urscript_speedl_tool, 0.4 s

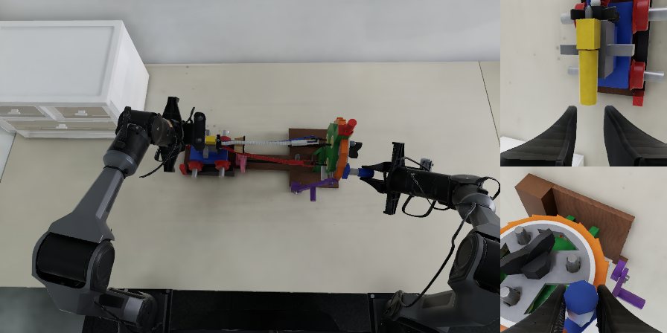R 248 859 322, -65 63 43, -10 49 -87, 21. L -194 801 398, 12 92 36, -7 37 -93, 18. Camera 989, -4 93 37, 100 4 0

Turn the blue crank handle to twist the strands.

speedl(in_tool([-0.013, -0.092, -0.016, 0.00, 0.00, 0.00]), a=5) # right
rq_move(218) # right
speedl(in_tool([0.000, 0.000, 0.000, 0.00, 0.00, 0.00]), a=5) # left
rq_move(209) # left
